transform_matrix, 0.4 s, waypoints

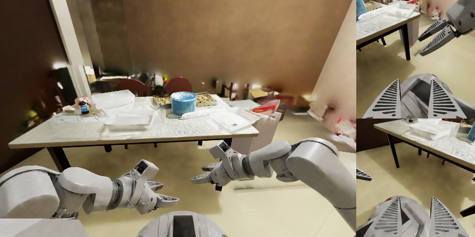R 194 -67 91, 49 51 -71, 72 -69 0, 76. L 107 62 92, 49 -51 -71, -72 -69 0, 76. Base. Camera -242 25 586, 89 -1 -46, -1 -100 0
right matrix: 0.486 0.724 0.489 0.194 0.514 -0.689 0.510 -0.067 0.707 0.003 -0.708 0.091; gripper: 0.076
left matrix: 0.494 -0.719 0.489 0.107 -0.509 -0.695 -0.507 0.062 0.705 0.002 -0.710 0.092; gripper: 0.076
base: 0.000 0.000 0.000

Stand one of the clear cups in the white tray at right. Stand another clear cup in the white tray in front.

left matrix: 0.493 -0.719 0.490 0.107 -0.509 -0.695 -0.508 0.062 0.706 0.001 -0.708 0.092
base: 0.013 0.000 0.000
